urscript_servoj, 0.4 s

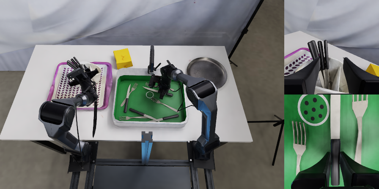R joints 33 119 -77 0 54 -44, 346 -136 30, 0 0 -100, 94 -33 0, 16. L joints -17 95 -33 -48 -52 15, 412 327 189, 91 37 -21, 41 -89 18, 42. Camera -170 3 974, 47 -1 -88, -2 -100 0
servoj([0.5690, 2.0774, -1.3435, -0.0061, 0.9379, -0.7653]) # right
rq_move(215) # right
servoj([-0.2926, 1.6497, -0.5789, -0.8312, -0.9024, 0.2546]) # left
rq_move(147) # left

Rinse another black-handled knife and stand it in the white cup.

servoj([0.5699, 1.9228, -1.3491, -0.1015, 0.9472, -0.7938]) # right
rq_move(255) # right
rq_move(149) # left
